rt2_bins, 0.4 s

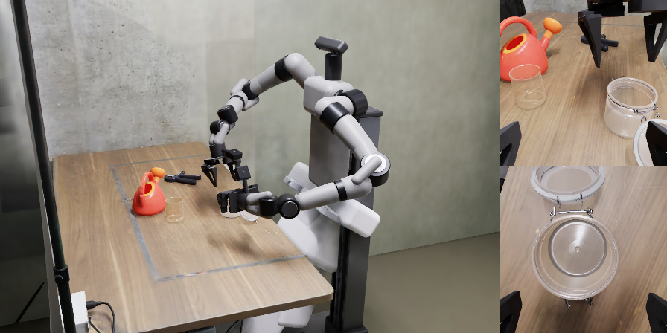R 382 -35 126, -12 29 -95, 94 35 -1, 88. L 420 143 149, 16 -98 -14, -99 -16 1, 89. Camera 940 1687 839, -33 -88 -34, -93 36 0

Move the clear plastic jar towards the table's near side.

0 121 131 119 128 129 132 2 128 128 128 128 128 128 1
